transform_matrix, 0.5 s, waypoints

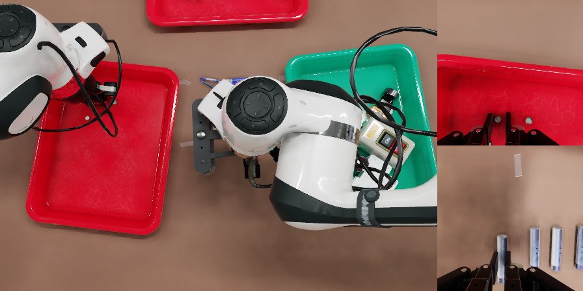R 418 -63 33, -1 -1 -100, 100 4 -1, 12. L 523 247 17, -1 0 -100, -2 -100 0, 21. Camera 307 -18 865, 14 2 -99, -2 -100 -2
right matrix: -0.037 0.999 -0.006 0.418 0.999 0.037 -0.013 -0.063 -0.013 -0.006 -1.000 0.033; gripper: 0.012
left matrix: 1.000 -0.017 -0.006 0.523 -0.017 -1.000 0.000 0.247 -0.006 0.001 -1.000 0.017; gripper: 0.021

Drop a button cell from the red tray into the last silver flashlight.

right matrix: -0.056 0.998 0.001 0.431 0.998 0.056 -0.006 -0.055 -0.006 0.001 -1.000 0.023; gripper: 0.000
left matrix: 1.000 -0.013 -0.008 0.522 -0.013 -1.000 0.003 0.249 -0.008 -0.002 -1.000 0.020; gripper: 0.020
